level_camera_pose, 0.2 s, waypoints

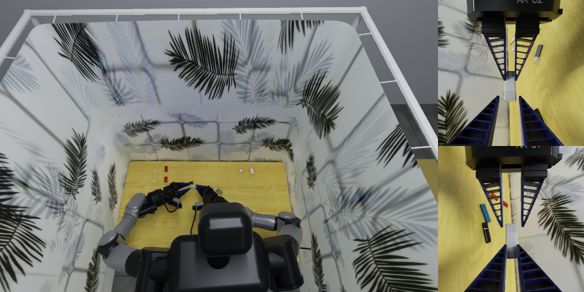R -127 1304 503, -74 30 61, 5 -87 49, 17. L -171 1301 506, 85 30 44, -5 87 -50, 32. Camera 1422, 0 86 51, 100 0 0
R468826376426530561505413549017 L457825376585530544495587450032

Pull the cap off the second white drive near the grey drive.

R468826376426531560505414550000 L458826376584531544495586450000
